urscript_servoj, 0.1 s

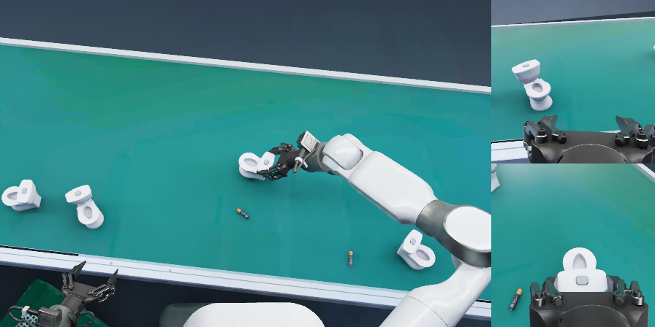R joints 34 42 -91 83 75 -19 -29, 598 -106 112, 27 59 -76, 90 -44 -1, 70. L joints 116 -70 -71 -137 -23 34 31, 294 330 130, 78 -21 -59, -25 -97 0, 89. Camera 62 -19 1262, 42 -3 -91, -2 -100 2
servoj([0.6010, 0.7370, -1.5852, 1.4432, 1.3035, -0.3235, -0.5086]) # right
rq_move(55) # right
servoj([2.0314, -1.2219, -1.2383, -2.3839, -0.4003, 0.5920, 0.5334]) # left
rq_move(0) # left

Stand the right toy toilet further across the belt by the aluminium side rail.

servoj([0.5964, 0.6822, -1.5847, 1.3717, 1.2758, -0.3226, -0.5552]) # right
rq_move(174) # right
